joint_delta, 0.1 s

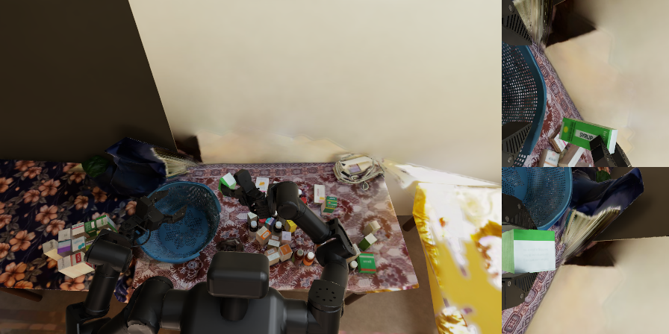R joints -52 -24 39 -116 -92 65 -45, 509 79 271, 61 58 -54, 69 -72 0, 47. L joints 21 43 43 -148 47 60 -24, 429 279 256, 80 -42 -43, -52 -84 -15, 93. Camera -114 -42 1305, 57 3 -82, 6 -100 1

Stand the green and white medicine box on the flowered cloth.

R464538530544529510549454 L475518423499493466550487
